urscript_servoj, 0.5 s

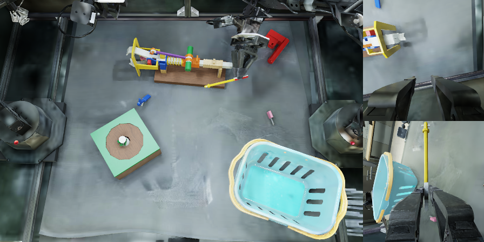R joints -52 24 13 52 97 -72, 137 -144 130, -86 31 -41, 49 28 -82, 4. L joints 50 5 4 0 80 153, 299 219 176, 0 -1 -100, 24 97 -1, 24. Camera -248 -5 862, 32 2 -95, 2 -100 -2
servoj([-0.9068, 0.4165, 0.2298, 0.9123, 1.6975, -1.2648]) # right
rq_move(237) # right
servoj([0.8766, 0.0934, 0.0716, -0.0013, 1.3897, 2.6768]) # left
rq_move(156) # left

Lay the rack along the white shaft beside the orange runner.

servoj([-1.0359, 0.4878, 0.2518, 1.0580, 1.7914, -1.0367]) # right
rq_move(255) # right
rq_move(163) # left
